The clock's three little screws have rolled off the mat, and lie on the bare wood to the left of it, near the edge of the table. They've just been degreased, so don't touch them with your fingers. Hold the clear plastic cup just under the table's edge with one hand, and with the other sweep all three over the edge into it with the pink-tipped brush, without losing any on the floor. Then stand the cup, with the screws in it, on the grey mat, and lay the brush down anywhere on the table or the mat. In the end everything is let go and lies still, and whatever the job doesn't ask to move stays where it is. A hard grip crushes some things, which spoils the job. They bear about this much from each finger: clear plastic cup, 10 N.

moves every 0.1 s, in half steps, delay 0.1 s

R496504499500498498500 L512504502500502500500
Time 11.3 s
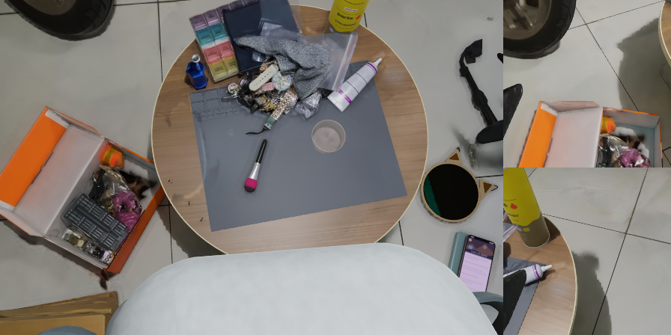C577 R608666341462558572589502545102e638627196 L389666293526558577595499468102e404633151

R494506497498496498500 L523506503500506500500
R489510495498494498500 L531508504500508500500e492464497
R491510495498494498500e507464505 L533508504500508500500e489454495
R491510495498494498500e507458505 L532512500498508500500
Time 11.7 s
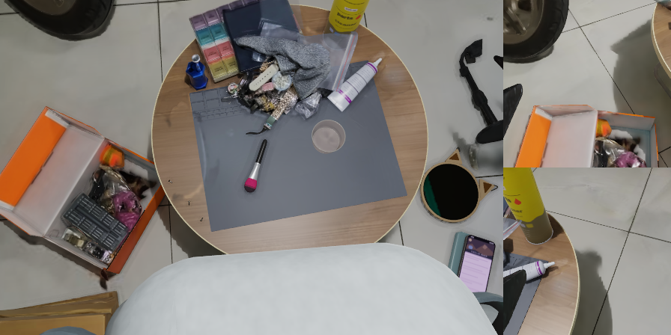C577 R606667340461559571588501548102e639626196 L393667294529557577594499465102e403630151

R495512495495496497500 L531508504500508500500
R493510495495496497500 L533508506500510500500e490472503
R493508495 L529508504500508500500e488466502
R491508495498494498493e505472505 L526510500498506500500
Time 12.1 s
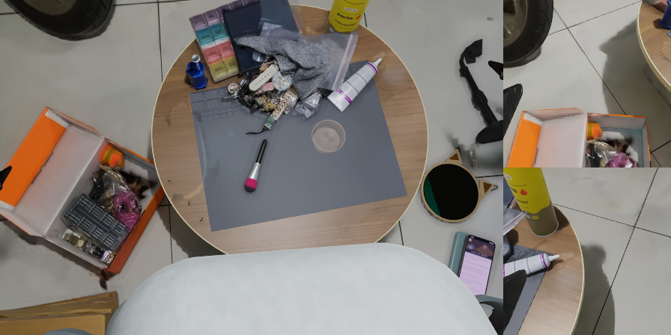C577 R605669339460561568586501550102e640621197 L399669294533557575592499460102e401626151

R491508495498494498493e505468507 L529508502500508500500
R493510495497494496495 L533508504500510500500
R493510495497496496500 L533510504500508500500e491480505
R492510497497494496500 L535510503500508500500e491478505
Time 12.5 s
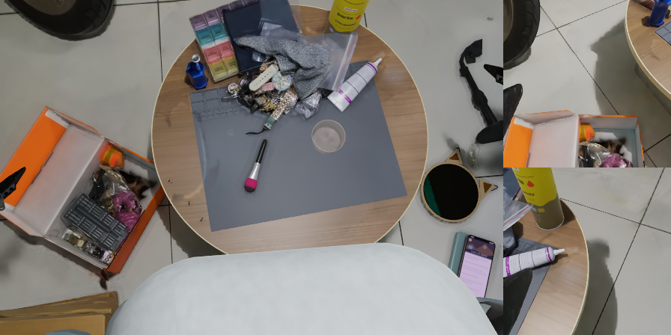C577 R603671338458562566584500554095e641617198 L404670295536557573590499456102e400623152

R489508495498494498500 L535512501500508500500
R492508497498494498500e503480508 L533510504500508500500
R494508497e503478508 L529508502500508500500
R493508495498496498500 L529506502500508500500
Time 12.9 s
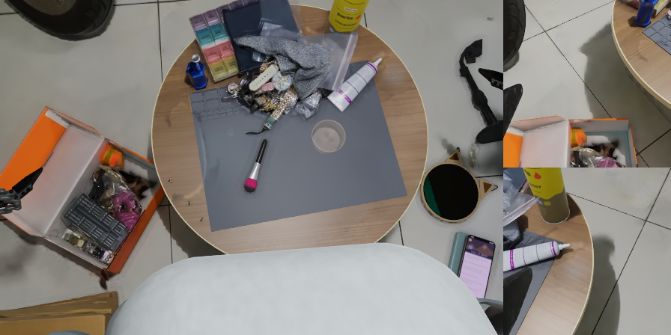C577 R602672337457564563582499557095e641616200 L410672296540557571587499452102e398621153

R491508495498496498500 L531508502500508500500
R490508497497494496500 L533508504500508500500
R489508495497494496500 L533510504500508500500e487488510
R489508495498494498500 L533508504500508500500e485488510
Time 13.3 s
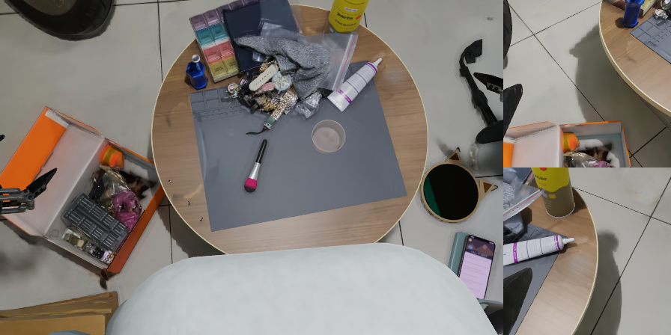C577 R600674337456566561580499559095e642614201 L415673296543557569585499447102e396620155

R489508495498494498500 L533510502500508500500
R491508495497494496500 L533508504500508500500
R494508497 L529508502500508500500
R492508497498496498493 L529508502500508500500
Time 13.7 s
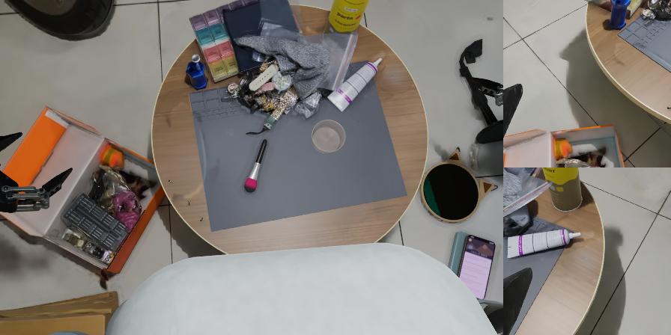C577 R598676336455567558578499562095e642614202 L421675297547557567582500443102e394619157

R491510495498494498493 L531508502500508498500
R491510495498494498495 L533508502500508498500
R493510495498494498500 L531508504500508500500
R491510495497494496500 L533508504500508500500
